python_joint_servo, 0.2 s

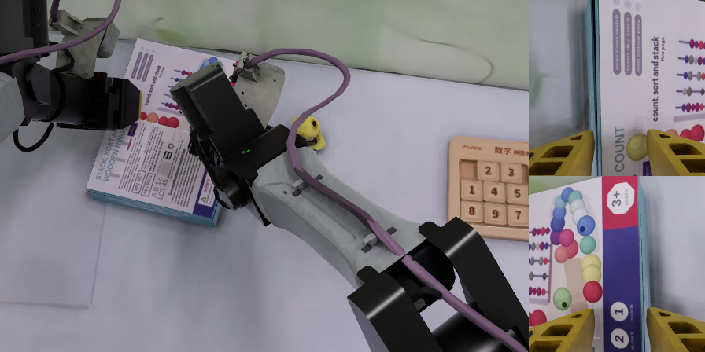R joints 42 119 80 -17 12 50, 401 84 52, 56 21 -80, -11 -94 -32, 34. L joints 9 109 70 -30 25 7, 420 228 54, 39 -36 -84, -12 -93 35, 34. Camera 56 -2 817, 35 4 -94, 11 -99 0
right.servo_j([0.733, 2.069, 1.396, -0.294, 0.217, 0.874])
right.gripper.move(0.034)
left.servo_j([0.164, 1.899, 1.221, -0.524, 0.434, 0.124])
left.gripper.move(0.034)

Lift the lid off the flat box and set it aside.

right.servo_j([0.744, 2.075, 1.412, -0.276, 0.198, 0.880])
left.servo_j([0.148, 1.895, 1.210, -0.522, 0.458, 0.116])
